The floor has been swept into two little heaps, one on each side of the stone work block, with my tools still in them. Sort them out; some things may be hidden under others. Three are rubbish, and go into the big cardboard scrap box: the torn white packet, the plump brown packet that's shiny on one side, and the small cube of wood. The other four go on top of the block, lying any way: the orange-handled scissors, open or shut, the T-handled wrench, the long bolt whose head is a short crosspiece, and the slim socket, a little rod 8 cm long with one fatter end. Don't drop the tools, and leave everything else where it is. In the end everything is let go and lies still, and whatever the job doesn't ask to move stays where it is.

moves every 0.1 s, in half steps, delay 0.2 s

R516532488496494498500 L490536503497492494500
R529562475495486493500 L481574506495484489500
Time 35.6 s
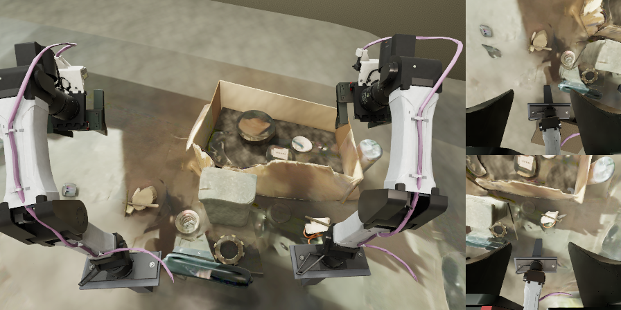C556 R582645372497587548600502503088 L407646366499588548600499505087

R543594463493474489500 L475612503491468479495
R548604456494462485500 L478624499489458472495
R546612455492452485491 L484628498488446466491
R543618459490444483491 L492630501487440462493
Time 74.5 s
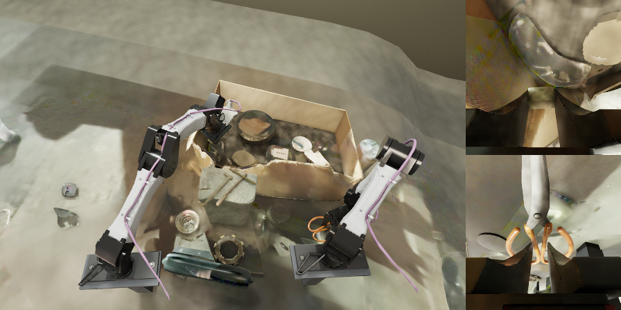C556 R596776345493600504536506407022 L483747432520590539571514431035

R503494506 L520562504
R503494506 L519534506
R503494506 L521520507
R503494506 L519520506
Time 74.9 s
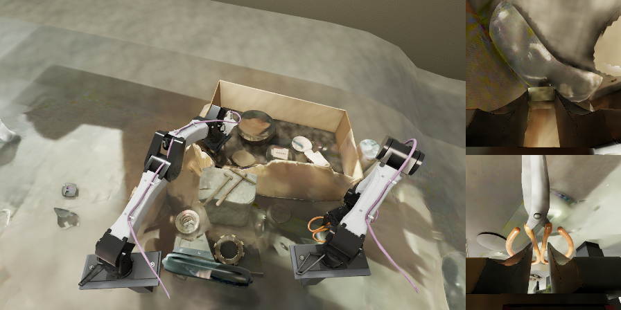C556 R596776345493600504536506407022 L482758432519590538571514431035

R501496504 L520522504
L518522502
L515524496
L507518495
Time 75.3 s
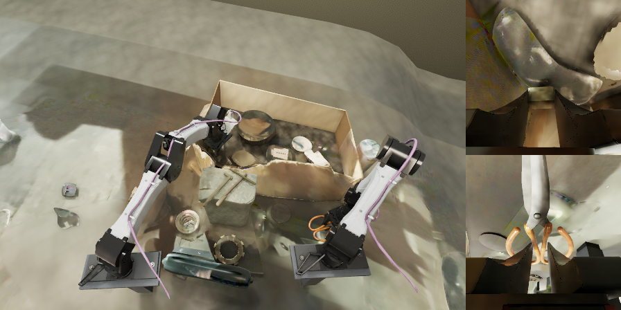C556 R596775346494600505536506407022 L484758433520589541571515432035

L502510500
L500500504
L499496506
L498498502
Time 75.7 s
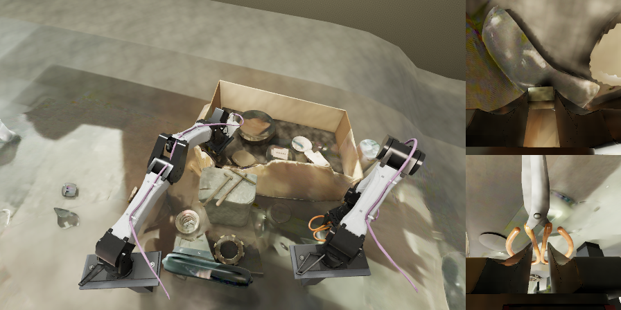C556 R596775346494600504536506407022 L485761432519590540572516432035

hold
hold
hold
hold
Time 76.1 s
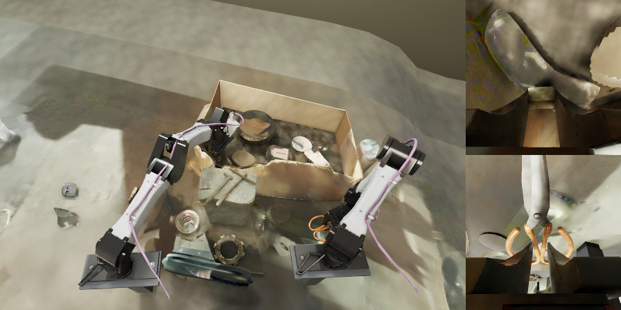C556 R596775346494600504536506407022 L485760432519589541572516432035

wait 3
R496462501 L498500498498502500516
R490424503500498498490 L498500498498502500516
R480384514502496496490 L498500500500502500514
R475368525505496493490
R456368529505498493490 L497474494
R446374531505500493490 L497446492
